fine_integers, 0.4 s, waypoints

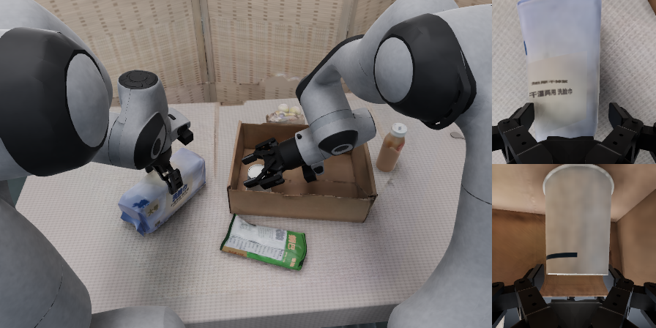R 493 25 90, 1 88 -47, -100 0 -2, 68. L 466 244 114, 8 9 -99, -72 -69 -12, 85. Camera -112 44 825, 65 -2 -76, -7 -100 -3
49253,2492,8981,-15594,15484,9231,6802,46650,24430,11350,-27817,11873,-613,8483

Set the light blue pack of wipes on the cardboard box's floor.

48548,570,16621,-15699,15604,9351,6818,48533,25367,10026,-28371,12128,-335,8500
